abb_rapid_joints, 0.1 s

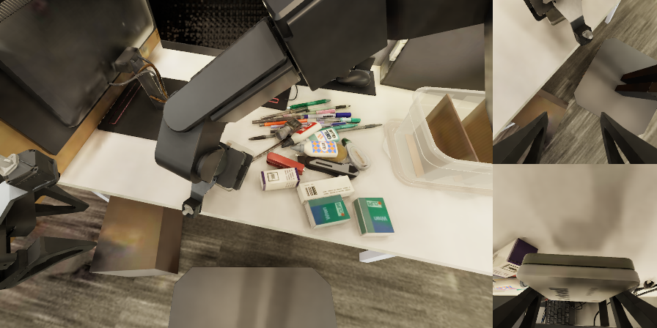R joints -91 -12 123 -91 -60 40 77, 452 61 63, 44 -27 -86, 47 88 -4, 69. L joints -38 -68 27 145 72 -19 -68, 292 243 171, 24 -43 -87, -87 -50 0, 56. Torso joints 100. Base. Camera 219 26 461, 50 0 -87, 0 -100 0
T_ROB_R: MoveAbsJ [-90.6,-12.4,123.4,-91.5,-60.0,39.8,77.3], vmax, fine, tool0;
T_ROB_R: g_MoveTo 68.8;
T_ROB_L: MoveAbsJ [-37.5,-68.1,26.8,144.6,72.2,-18.6,-67.9], vmax, fine, tool0;
T_ROB_L: g_MoveTo 56.1;
Set_torso [100.0];
Set_base [0.0,0.0,0.0];

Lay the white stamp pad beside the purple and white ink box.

T_ROB_R: MoveAbsJ [-88.1,-11.2,122.1,-92.5,-53.8,45.5,77.8], vmax, fine, tool0;
T_ROB_R: g_MoveTo 28.6;
T_ROB_L: g_MoveTo 57.2;
